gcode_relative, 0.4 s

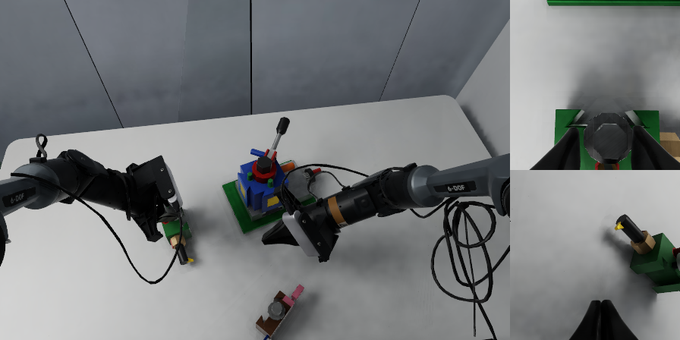R 262 -13 96, 2 82 -57, 56 47 68, 0. L 357 173 79, 13 -48 -87, -96 -28 1, 31. Camera 10 48 710, 55 -8 -83, -14 -99 0

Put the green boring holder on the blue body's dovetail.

T2 G91 G1 X-0.3 Y-0.6 Z-0.4 A0.1 B0.0 C0.2 S0.0
